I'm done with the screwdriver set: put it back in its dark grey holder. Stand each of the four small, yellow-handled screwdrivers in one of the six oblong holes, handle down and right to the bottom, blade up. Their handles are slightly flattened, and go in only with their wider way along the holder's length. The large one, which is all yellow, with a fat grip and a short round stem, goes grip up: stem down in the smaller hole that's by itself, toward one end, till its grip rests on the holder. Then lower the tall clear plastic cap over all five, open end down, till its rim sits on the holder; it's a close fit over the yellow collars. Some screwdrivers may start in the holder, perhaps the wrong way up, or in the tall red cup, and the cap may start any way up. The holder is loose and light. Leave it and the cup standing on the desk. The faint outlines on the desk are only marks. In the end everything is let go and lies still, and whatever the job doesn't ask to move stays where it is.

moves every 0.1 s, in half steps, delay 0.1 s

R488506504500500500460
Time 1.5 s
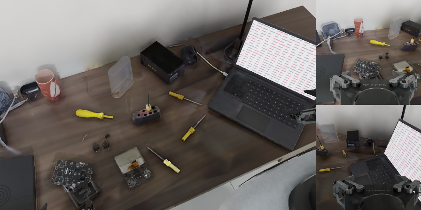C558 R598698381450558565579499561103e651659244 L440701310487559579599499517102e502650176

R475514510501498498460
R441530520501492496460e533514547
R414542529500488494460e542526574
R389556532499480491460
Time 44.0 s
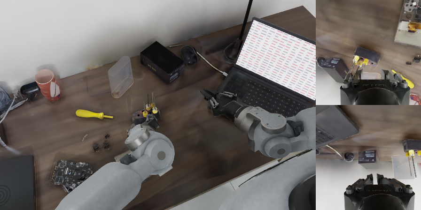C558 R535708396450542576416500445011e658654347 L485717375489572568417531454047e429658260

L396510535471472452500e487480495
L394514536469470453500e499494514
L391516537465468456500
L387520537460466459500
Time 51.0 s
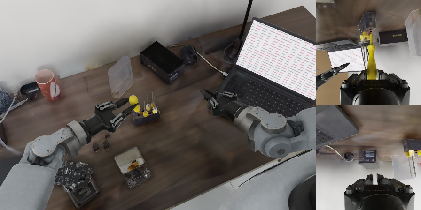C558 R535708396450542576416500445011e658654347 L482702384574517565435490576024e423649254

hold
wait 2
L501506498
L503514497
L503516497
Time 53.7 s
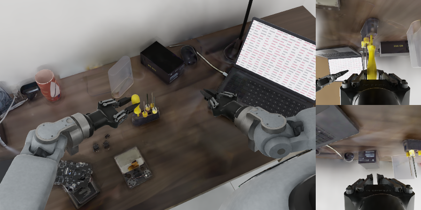C558 R535708396450542576416500445011e658654347 L483706387572530562435498576024e424650255

L503508510487500506490
L505510510494500504490
L505516504
L501528498
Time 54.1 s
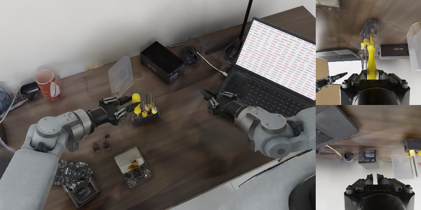C558 R535708396450542576416500445011e658654347 L484708388571535561435499576024e424650256

L496532499
L497526501
L498522499
L498514499
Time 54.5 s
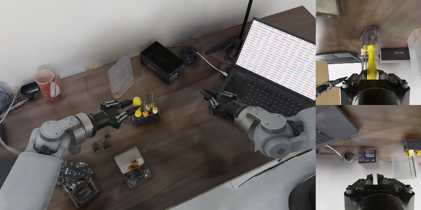C558 R535708396450542576416500445011e658654347 L484713388571535561435500576024e425652257

L498512499
L500506500498500499514
L498506499498500499514
L498504499500500500512
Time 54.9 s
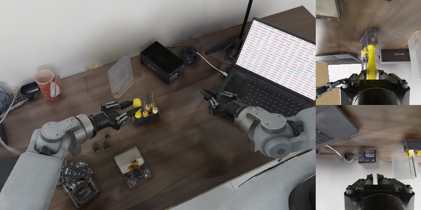C558 R535708396450542576416500445011e658654347 L484714388571535561435500576030e426653258

hold
hold
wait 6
L488494491
L477490482
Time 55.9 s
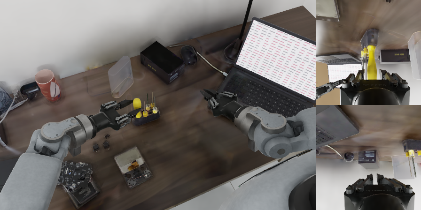C558 R535708396450542576416500445011e658654347 L483714388571535561435500576037e426652257

L442474484500500500528
L417460491500500500528
L380454522495488507520
L366454540491478512505
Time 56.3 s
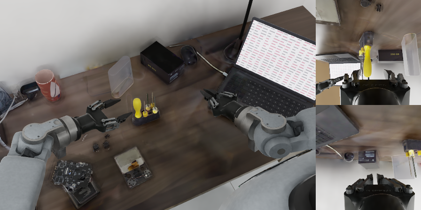C558 R535708396450542576416500445011e658654347 L471710385571537560435501576062e423649255

L388460566490474513500
L412472584489472513500
L474494584492480510500
L516510579495486507500
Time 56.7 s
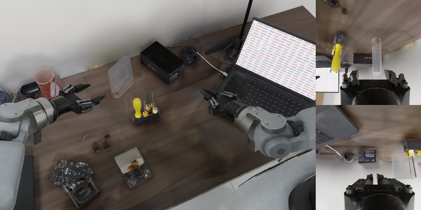C558 R535708396450542576416500445011e658654347 L451705398555548568422500563065e422645259

L532518551497494501500
L521510530
L499506513
L500498506
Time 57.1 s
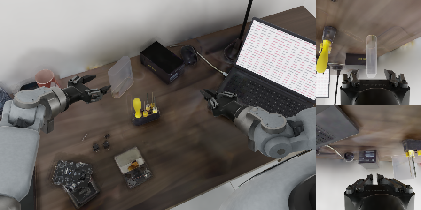C558 R535708396450542576416500445011e658654347 L455708408551550570419501559065e424648266

L497496503
L499496504
L499496502
L501494503
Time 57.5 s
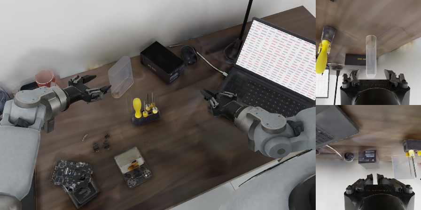C558 R535708396450542576416500445011e658654347 L455709408551550570419501559065e424648266

L499496502
hold
hold
hold
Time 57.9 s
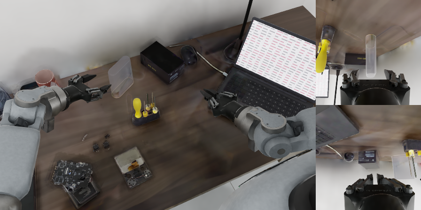C558 R535708396450542576416500445011e658654347 L455708408551550570419500559065e424648267

L504504506
L510508513
L519518522
L524524531
L526528538500500500482
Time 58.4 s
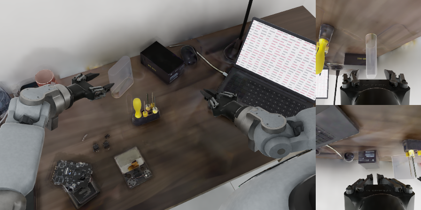C558 R535708396450542576416500445011e658654347 L458710411552550570419500559065e426650270

L525530540500500500482
L520528536499500502487
L517524528
L509514521
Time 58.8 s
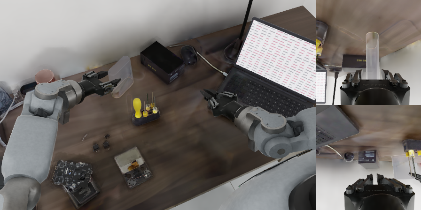C558 R535708396450542576416500445011e658654347 L464716419552550569420500560048e430653277

L504512512
L500506506500498500474
L499502502500500500474
L500502500500500500481
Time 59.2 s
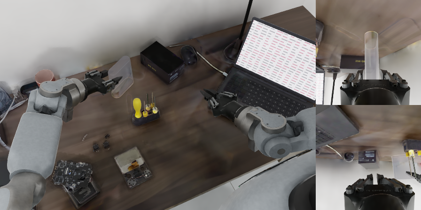C558 R535708396450542576416500445011e658654347 L465717421551550570420500560037e431654280

L500502500500500500489
L500502500500500500489
L500502500500500500489
L501490498
L501480498
L502464501
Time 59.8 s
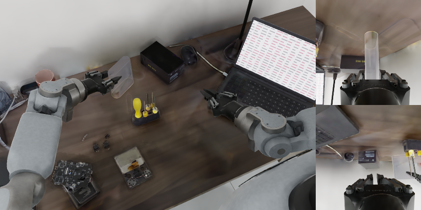C558 R535708396450542576416500445011e658654347 L464717421551550569420500560033e431654280

L502452505
L502456505
L501470503
L502484501
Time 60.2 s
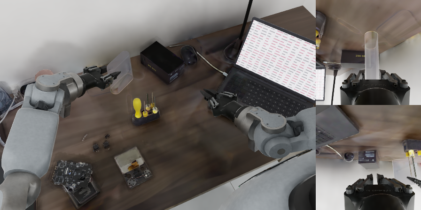C558 R535708396450542576416500445011e658654347 L464711421551550570420500560033e429652279

L500490500
L499494502
L499494502
L499494502
L499494502
L499496502
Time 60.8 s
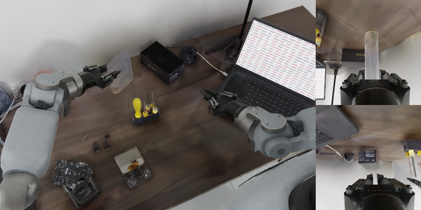C558 R535708396450542576416500445011e658654347 L465709421551550569420500560033e429651278

hold
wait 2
L501488498
L503476497
L514450482500508500490
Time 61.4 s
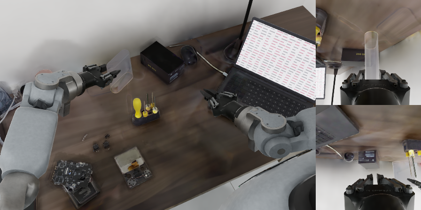C558 R535708396450542576416500445011e658654347 L464708421551550570420500559033e428650278

L526432465500516500490
L533412455499528502490
L542404448499538502490
L541408443501540503490
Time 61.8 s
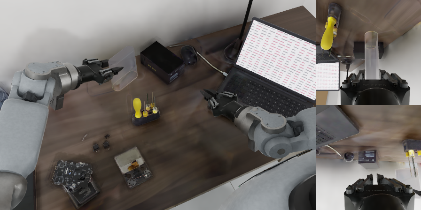C558 R535708396450542576416500445011e658654347 L470693413561551561429500571033e425644275

L542422437501540503490
L548442426500538500490
L552456422500534500490
L548480426500524500490
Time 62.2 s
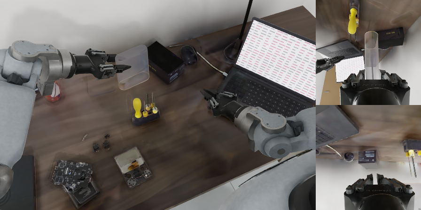C558 R535708396450542576416500445011e658654347 L479678399575551542451500587033e422637276

L546490438502516501490
L529508460500510500490
L516518481
L505516493
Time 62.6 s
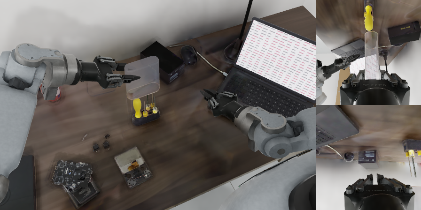C558 R535708396450542576416500445011e658654347 L485676389579551535460499592033e420636272

L503510497
L503504499
L503504499
L501504498
L501504498
hold
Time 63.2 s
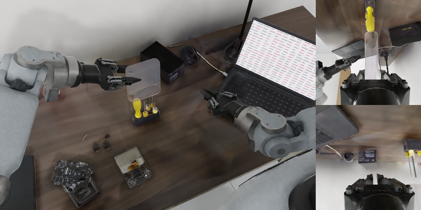C558 R535708396450542576416500445011e658654347 L486677389579551534461499592033e420636272

hold
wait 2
L500512500
L500522500501500498490
L500532500
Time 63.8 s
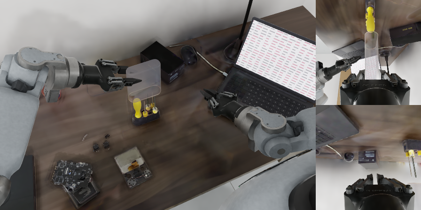C558 R535708396450542576416500445011e658654347 L486679389579551534461499592033e421637272

L497538501
L497548501
L496556500
L496560500
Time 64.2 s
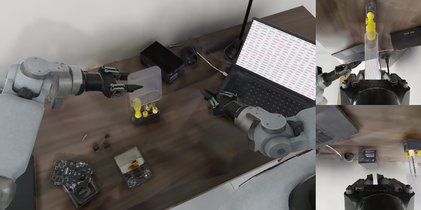C558 R535708396450542576416500445011e658654347 L487685389580550534461499592033e421639272

L495558502
L495550502
L495542502
L495528502
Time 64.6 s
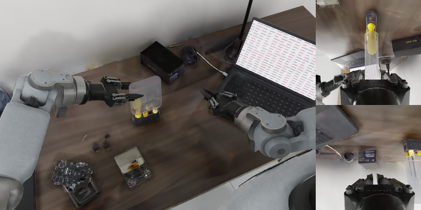C558 R535708396450542576416500445011e658654347 L487697388580550534461499592033e423643273

L496522500
L495510502
L497504501
hold
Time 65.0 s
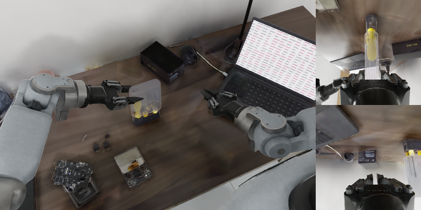C558 R535708396450542576416500445011e658654347 L486701388580550534461499592033e424644273

hold
L497502501
L497502501
L497506501
L497508501
L497512501
L499512502
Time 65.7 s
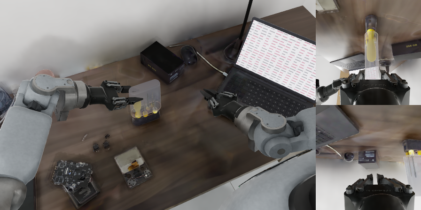C558 R535708396450542576416500445011e658654347 L486702389579550534461499592033e424645273

L500510500
L500508500
L498506499
L498504499
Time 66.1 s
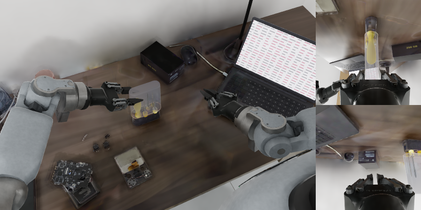C558 R535708396450542576416500445011e658654347 L486703389579550534461499592033e424645274

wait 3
L500504500
L500508500
L500512500
L500514500
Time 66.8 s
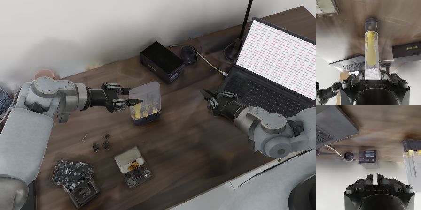C558 R535708396450542576416500445011e658654347 L486705389579550534461499592033e425646274

L500512500
L500510500
L499506502501502498515
L499502502501502498515
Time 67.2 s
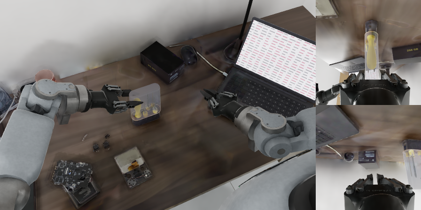C558 R535708396450542576416500445011e658654347 L486707389580550534461499592034e425646274

L497502501500500500512
hold
hold
hold
